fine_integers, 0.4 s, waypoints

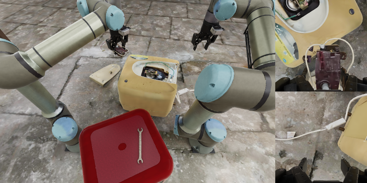R 451 -377 399, -1 0 -100, -17 99 0, 70. L 423 126 402, 0 0 -100, -70 72 0, 64. Camera -271 1 888, 61 1 -79, 1 -100 -1
45067,-37696,39922,2622,-31236,-35,7026,42250,12577,40239,11842,-29061,3,6388

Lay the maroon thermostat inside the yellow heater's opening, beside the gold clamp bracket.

45059,-37674,39921,2609,-31228,-41,7020,38572,-4535,38524,14691,-27726,2,2367
